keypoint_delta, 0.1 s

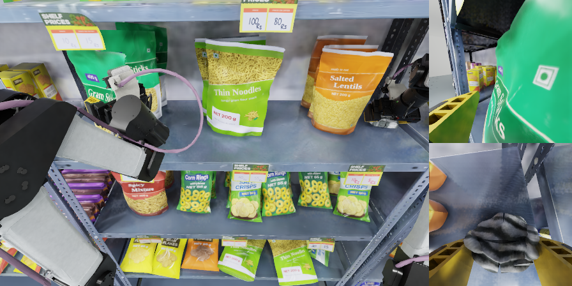R 564 403 636, 10 83 54, 99 -2 -15, 76. L -257 234 495, -73 -22 65, 67 -4 74, 75. Camera 427, -1 62 79, 100 1 0

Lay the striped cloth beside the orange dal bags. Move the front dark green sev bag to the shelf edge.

R498513515497494502483499511 L500500500503500503497500497
